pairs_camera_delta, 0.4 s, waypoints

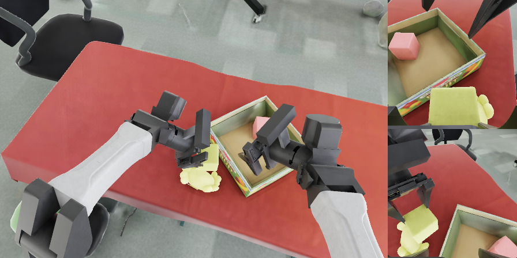R 149 45 644, -60 -30 74, 68 -67 28, 74. L 18 81 719, 76 36 55, -6 87 -49, 49. Camera 770, 0 -51 -86

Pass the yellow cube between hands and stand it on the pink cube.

R: position x=-34 y=+34 z=-40 rotation rx=+3.0 ry=-8.9 rz=-16.2 | L: position x=+20 y=+15 z=-41 rotation rx=-0.4 ry=+4.9 rz=+7.1 grip=-43
